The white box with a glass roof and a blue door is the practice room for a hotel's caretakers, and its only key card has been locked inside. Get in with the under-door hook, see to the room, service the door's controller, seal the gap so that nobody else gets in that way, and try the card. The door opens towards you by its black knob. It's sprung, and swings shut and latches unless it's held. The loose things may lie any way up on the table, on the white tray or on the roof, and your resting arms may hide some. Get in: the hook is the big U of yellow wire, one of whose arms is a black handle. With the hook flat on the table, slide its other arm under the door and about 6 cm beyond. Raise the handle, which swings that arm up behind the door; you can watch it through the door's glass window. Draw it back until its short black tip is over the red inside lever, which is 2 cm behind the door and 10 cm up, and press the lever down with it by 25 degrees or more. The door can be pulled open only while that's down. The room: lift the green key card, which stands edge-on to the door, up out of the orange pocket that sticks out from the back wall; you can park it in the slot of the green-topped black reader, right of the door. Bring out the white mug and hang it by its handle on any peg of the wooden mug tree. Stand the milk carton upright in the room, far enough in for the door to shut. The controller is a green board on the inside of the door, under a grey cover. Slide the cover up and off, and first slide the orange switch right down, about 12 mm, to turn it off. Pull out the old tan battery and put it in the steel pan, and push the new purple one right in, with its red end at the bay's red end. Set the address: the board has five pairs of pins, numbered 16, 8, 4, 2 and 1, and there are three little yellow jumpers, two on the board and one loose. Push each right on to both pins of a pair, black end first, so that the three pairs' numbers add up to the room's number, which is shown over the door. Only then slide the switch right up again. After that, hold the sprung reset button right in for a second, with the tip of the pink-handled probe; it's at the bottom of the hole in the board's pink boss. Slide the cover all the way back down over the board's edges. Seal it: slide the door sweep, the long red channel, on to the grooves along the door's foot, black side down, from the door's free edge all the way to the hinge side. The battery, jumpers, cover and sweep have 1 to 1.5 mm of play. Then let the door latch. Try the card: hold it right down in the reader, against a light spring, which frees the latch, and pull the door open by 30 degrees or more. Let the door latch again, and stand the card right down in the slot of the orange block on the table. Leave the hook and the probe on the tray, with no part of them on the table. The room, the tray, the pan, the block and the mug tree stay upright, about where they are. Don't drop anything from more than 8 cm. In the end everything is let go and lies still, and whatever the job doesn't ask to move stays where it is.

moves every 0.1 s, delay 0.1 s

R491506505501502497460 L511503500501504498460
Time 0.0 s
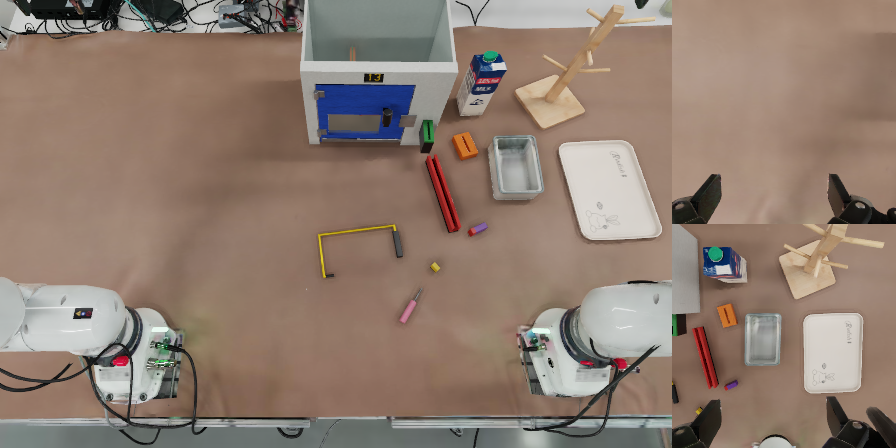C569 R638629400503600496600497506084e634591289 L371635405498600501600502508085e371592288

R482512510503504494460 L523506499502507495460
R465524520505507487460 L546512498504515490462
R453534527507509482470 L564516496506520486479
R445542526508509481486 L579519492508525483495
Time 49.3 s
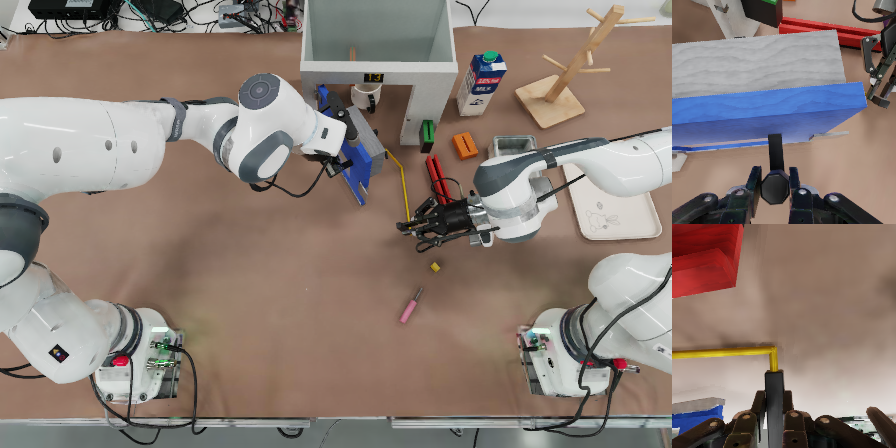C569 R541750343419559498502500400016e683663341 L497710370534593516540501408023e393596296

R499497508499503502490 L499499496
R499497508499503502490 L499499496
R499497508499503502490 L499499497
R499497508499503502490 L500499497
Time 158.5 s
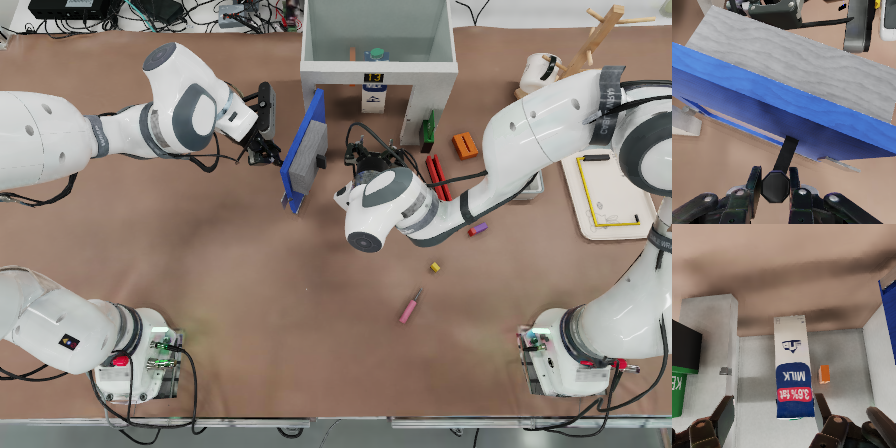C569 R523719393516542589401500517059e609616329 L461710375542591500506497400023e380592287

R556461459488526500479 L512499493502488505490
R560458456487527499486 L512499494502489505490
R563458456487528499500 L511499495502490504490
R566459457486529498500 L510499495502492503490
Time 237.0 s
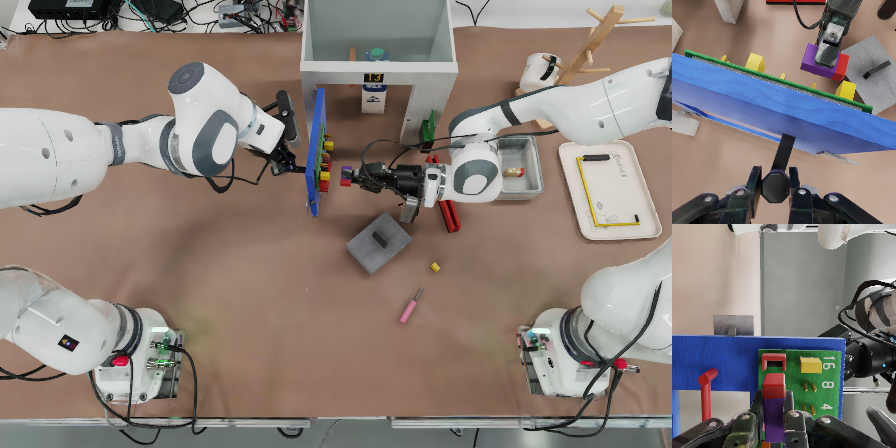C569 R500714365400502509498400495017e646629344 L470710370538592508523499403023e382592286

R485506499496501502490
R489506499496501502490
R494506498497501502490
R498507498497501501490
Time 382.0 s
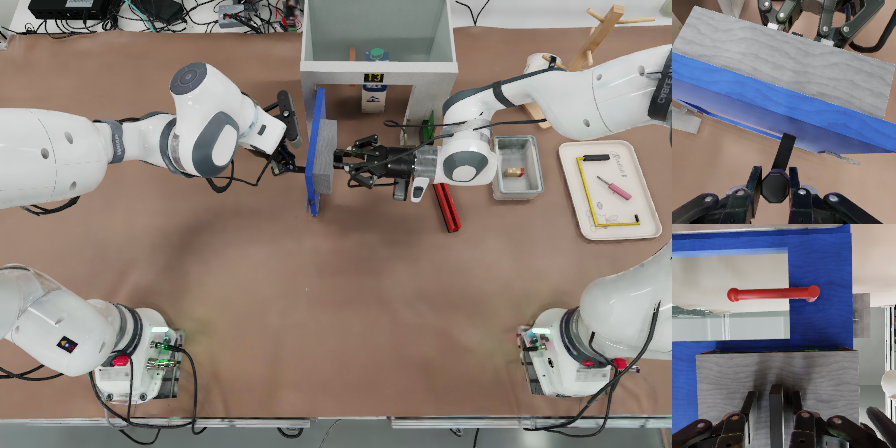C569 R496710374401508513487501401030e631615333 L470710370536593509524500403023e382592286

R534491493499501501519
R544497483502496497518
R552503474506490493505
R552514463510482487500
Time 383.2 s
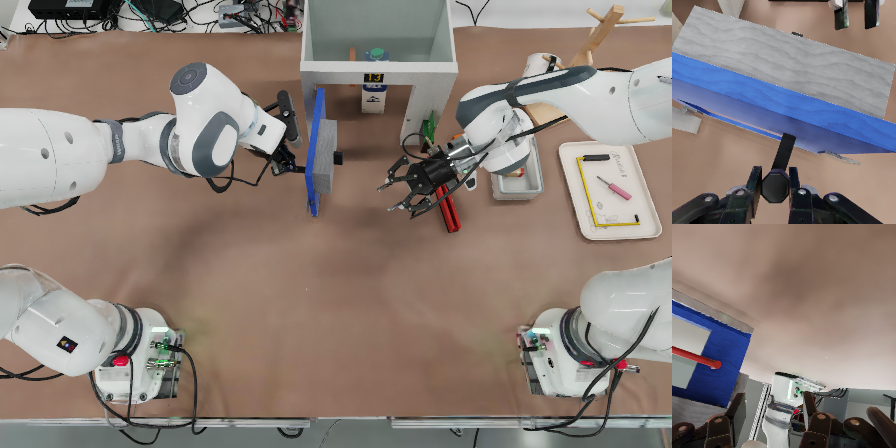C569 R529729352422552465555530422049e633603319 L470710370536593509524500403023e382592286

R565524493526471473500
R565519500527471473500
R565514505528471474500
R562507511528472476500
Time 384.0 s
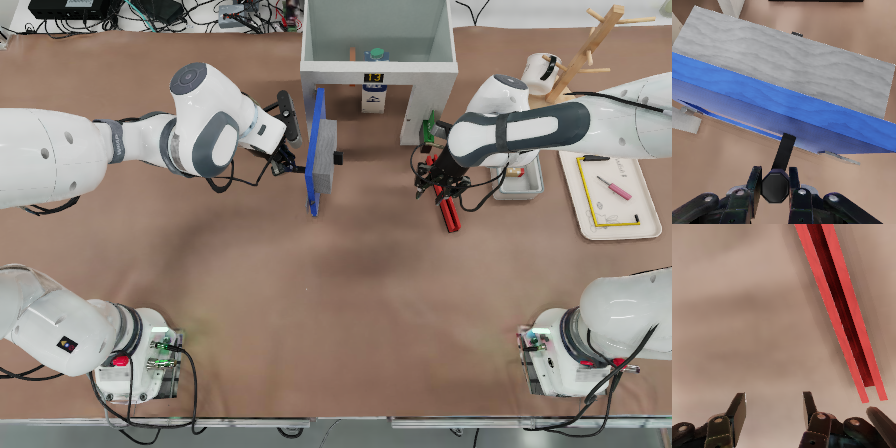C569 R557737360474593473596523485049e626596305 L470710370536593509524500403023e382592286

R544491520523479483500
R539495517520482486500
R536498514517485487500
R529505507512490490500
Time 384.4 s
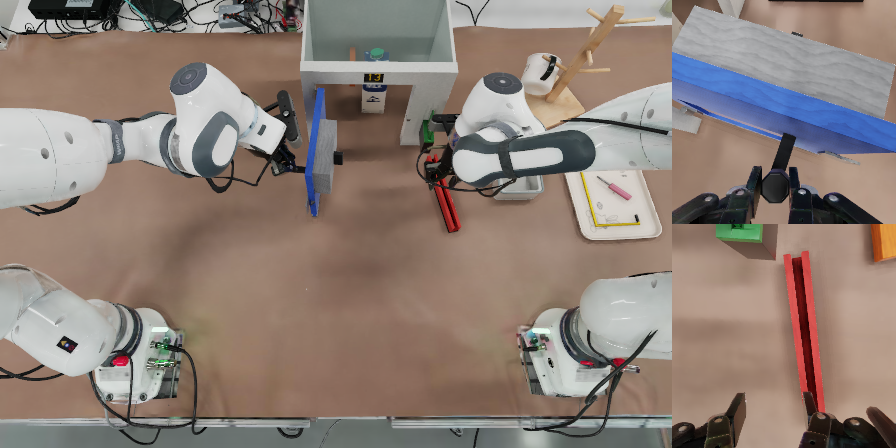C569 R567735368493600493598508516049e624594299 L470710370536593509524500403023e382592286

R524511502508495493500
R519515498504499495500
R515517497502501497500
R511518496
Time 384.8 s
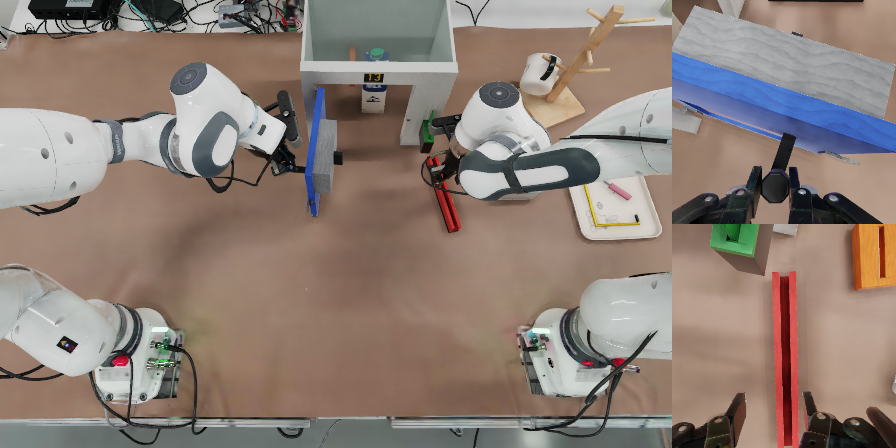C569 R570737370499600500598501522049e624594298 L470710370536593509524500403023e382592286

R508519495
R507517495
R507515494
R507510495
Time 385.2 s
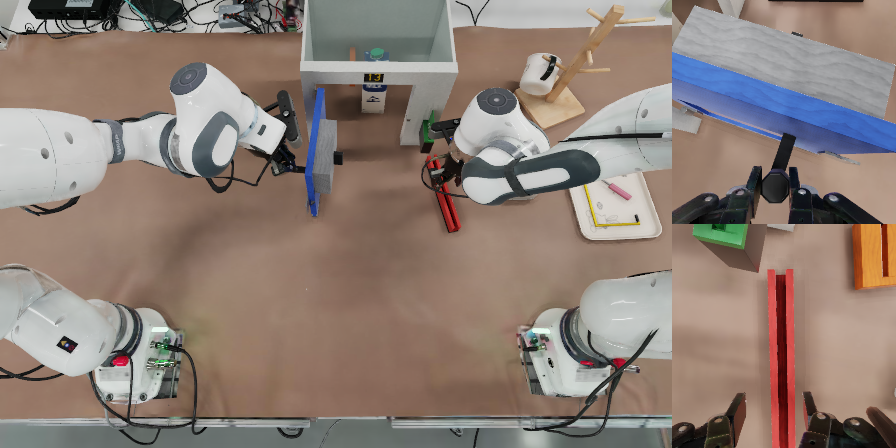C569 R571742370499600500597501523049e625595302 L470710370536593509524500403023e382592286

R507507495
R508504496
R508503496
R508503496
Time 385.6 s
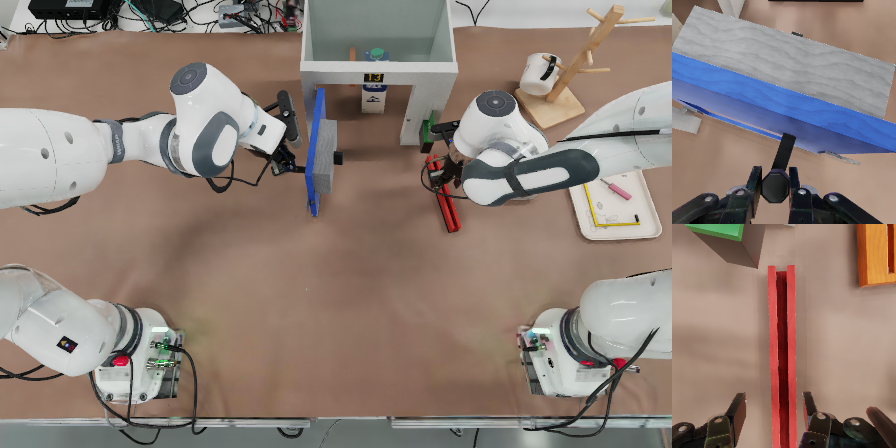C569 R571743370499600500597501523049e626596304 L470710370536593509524500403023e382592286

R508503496
R508503496
R507503496
R506502496
R504500498
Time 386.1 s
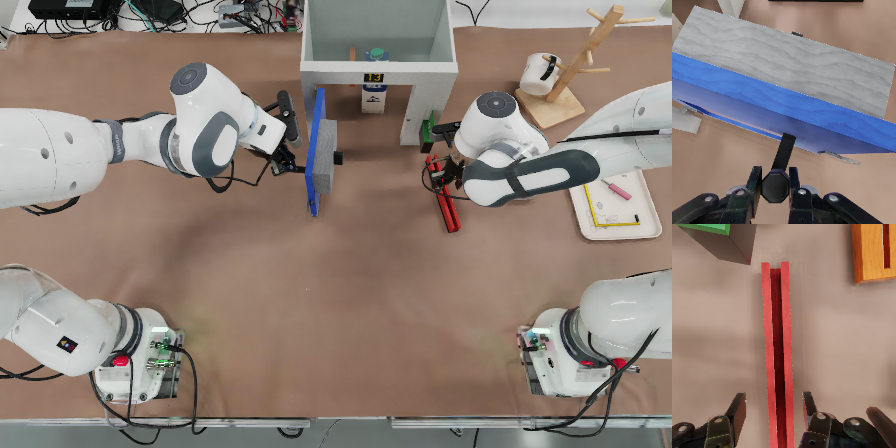C569 R572743370499600499598501521049e626596304 L470710370536593509524500403023e382592286

R503499499
R502499499
R502499499
R502499499
R502499499
R502499499
R503499500
R502498500
R502498500
R502498500
R502498500
R502505499
R502512499501499499500
R501519498
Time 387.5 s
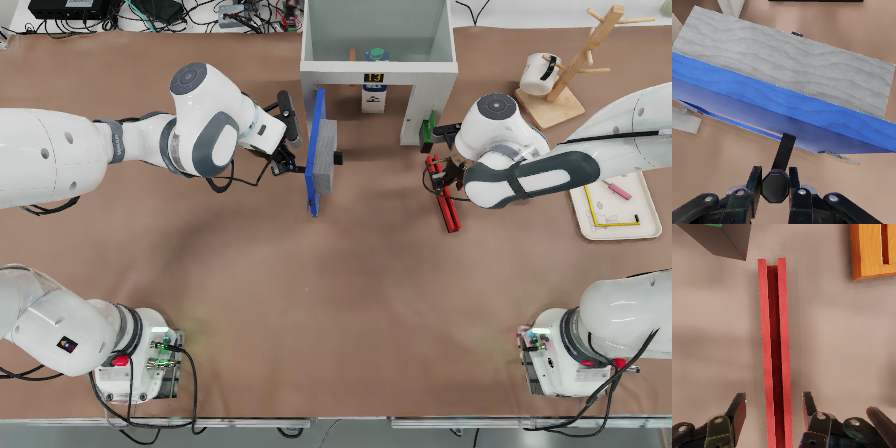C569 R573744369500600500598500521049e626596304 L470710370536593509524500403023e382592286

R499525496
R497528496
R496528498498499502500
R496525499498499502500
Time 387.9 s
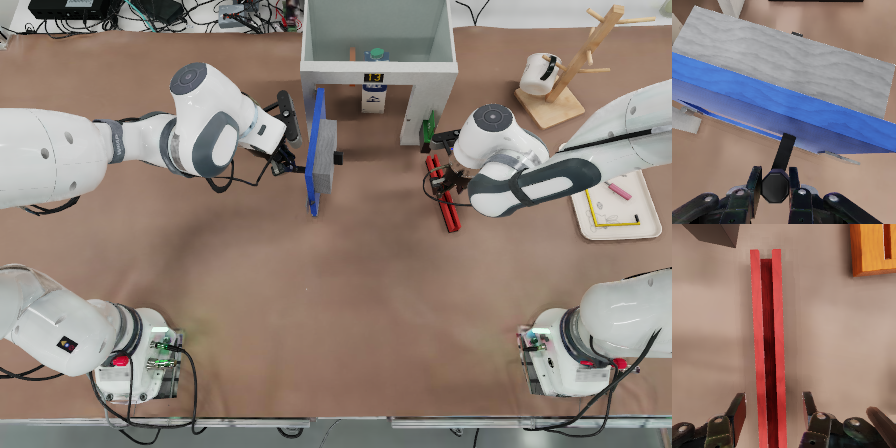C569 R574750368502600502598498522049e626598309 L470710370536593509524500403023e382592286

R496522500
R495518501
R495515503
R495512504
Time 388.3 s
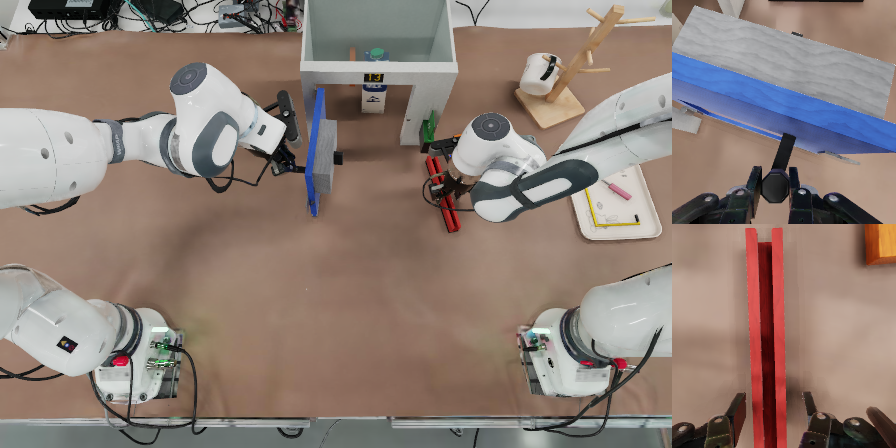C569 R574755367501600501597499522049e626600313 L470710370536593509524500403023e382592286

R495510505
R495508506
R495506506
R495504506
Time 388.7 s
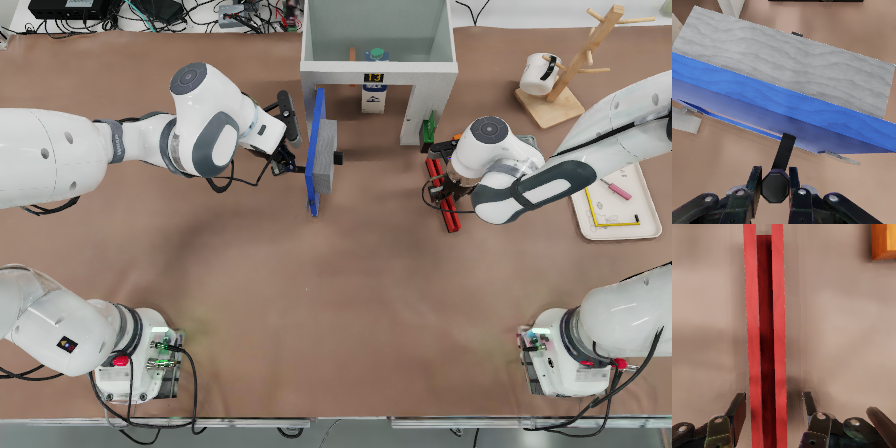C569 R574757367501600501597499523049e626601315 L470710370536593509524500403023e382592286

R495503506
R495503505
R495503505
R495503505
R495503505
R495503505
R496504504
R497504503
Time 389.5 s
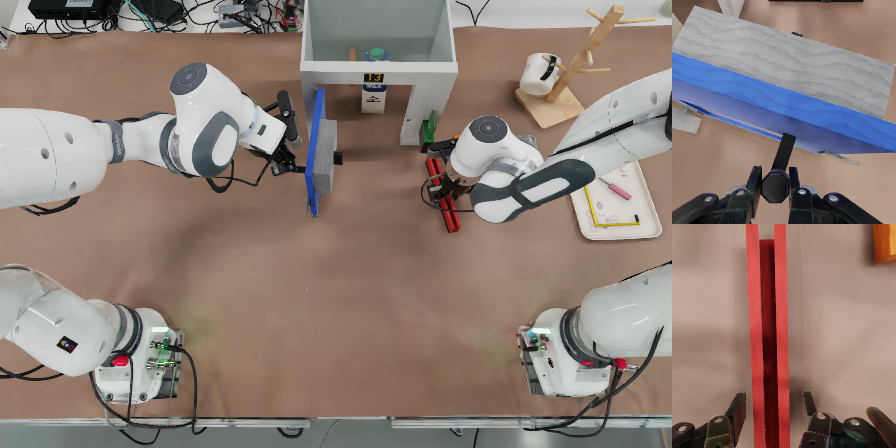C569 R573757368500600501597500522049e626602316 L470710370536593509524500403023e382592286

R499503501
hold
hold
R502499500
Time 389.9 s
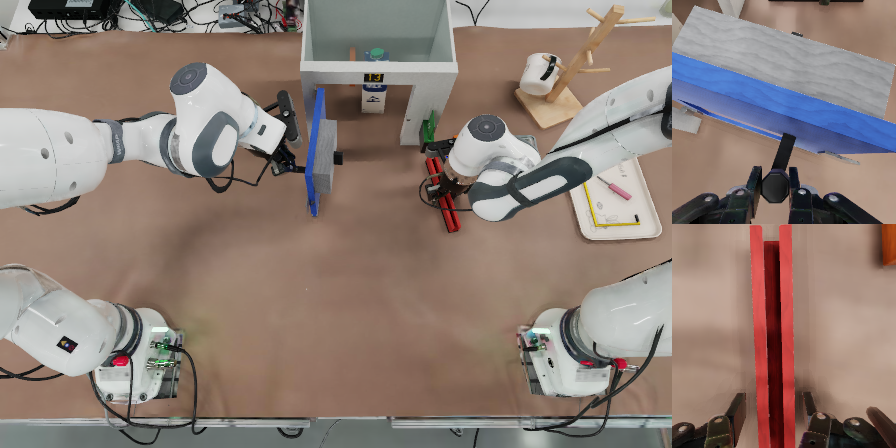C569 R572758368499600500598501522049e626603318 L470710370536593509524500403023e382592286

R502499500
R502499500
R502499500
R502499500
R502499500
R502499500
R502499500500500499460
R502499500500500499460
R501499500500500500460
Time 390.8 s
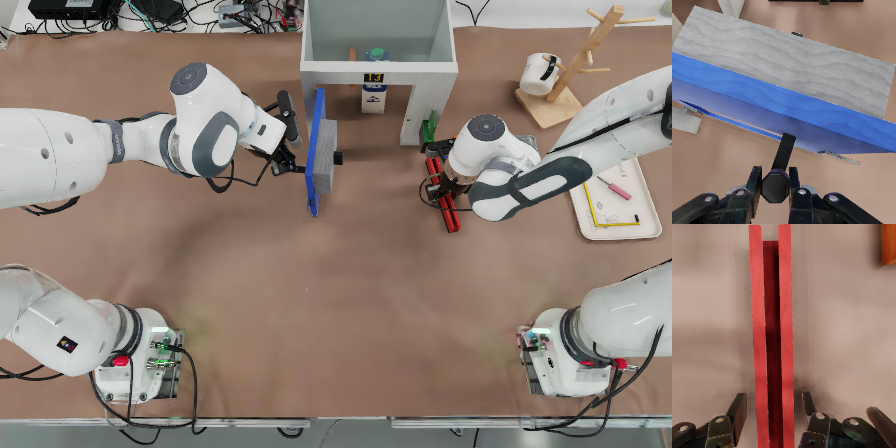C569 R572758368500600500597500522040e626603318 L470710370536593509524500403023e382592286

R501499500500500500468
R501499500500500500473
R501499500500500500473
R501499500500500500473
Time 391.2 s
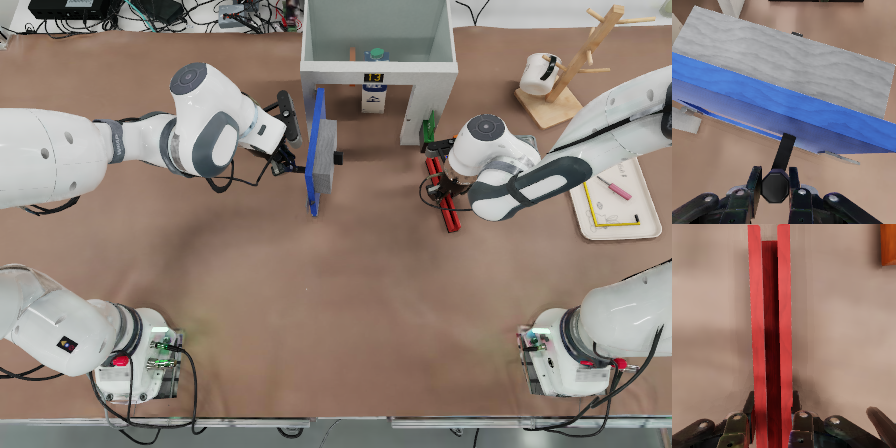C569 R573758368500600500597500522027e626603317 L470710370536593509524500403023e382592286

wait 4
R500491498
R499483496
R494475483
R489468470
R476468457500501499490
R467472450501503498490
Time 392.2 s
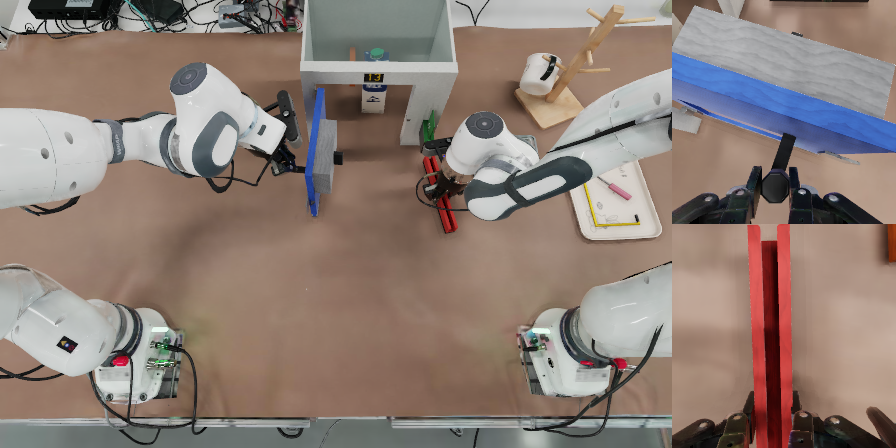C569 R568754365499600499598502521027e625601314 L470710370536593509524500403023e382592286

R452479448502505498490
R440486449502507499490
R431491450501509500490
R426494454500509500490
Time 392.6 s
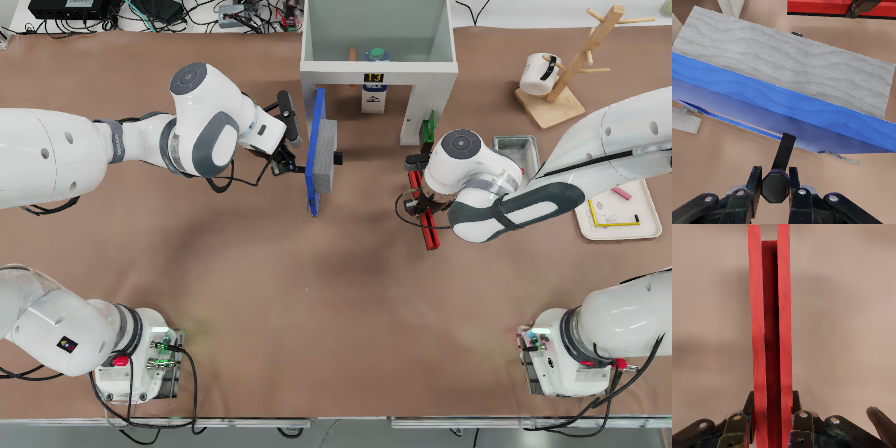C569 R553748351500600500599500517027e620598306 L470710370536593509524500403023e382592286

R422495459500509500490
R418498461499508500490
R417502462498508501490
R416505462498508501490
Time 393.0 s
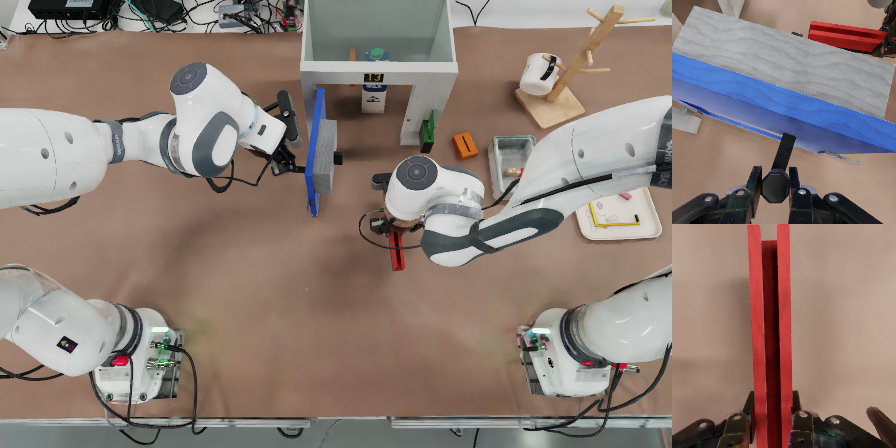C569 R531745337500600503600499508027e612600305 L470710370536593509524500403023e382592286

R418506463497509500490
R419506463498509500490
R422506465498508500490
R425506467498507500490
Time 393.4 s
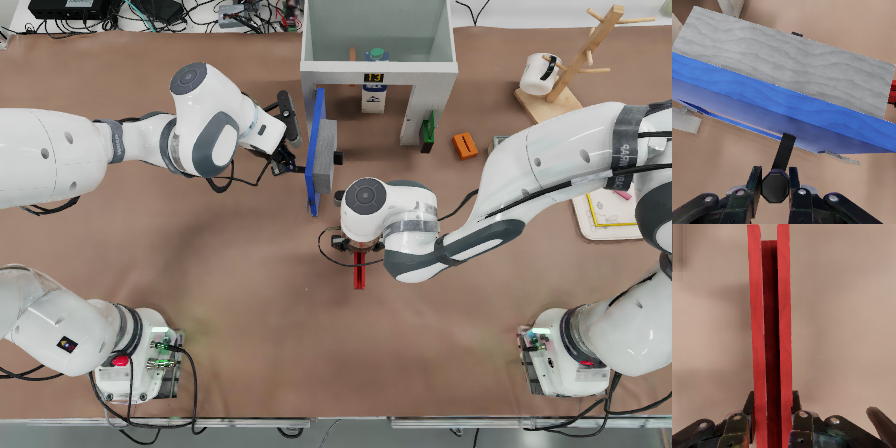C569 R505744323500600502600500499027e600607309 L470710370536593509524500403023e382592286

R433506470499507500490
R439506474499506500490
R446507478499505500490
R451507480499505500490
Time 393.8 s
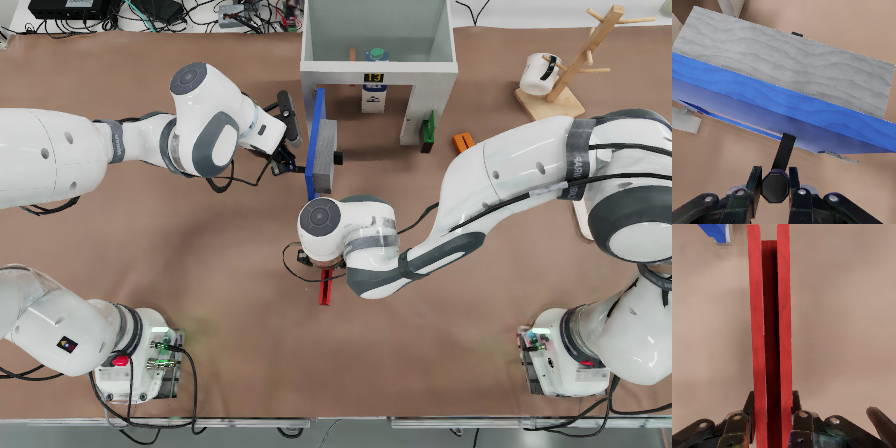C569 R488744314500600501600500492027e589614309 L470710370536593509524500403023e382592286

R461511485499504499490
R468515488500503499490
R477520492
R483523494
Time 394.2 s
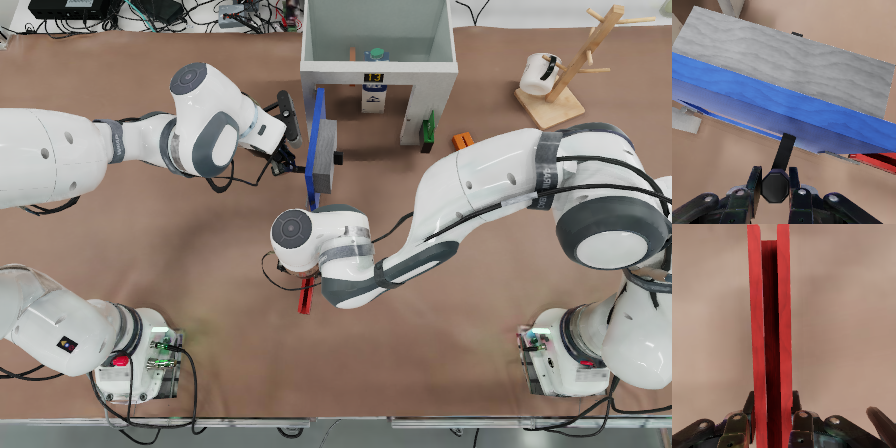C569 R478746310500600501599500489027e582620309 L470710370536593509524500403023e382592286

R489523496
R493521497
R494514498
R494509497
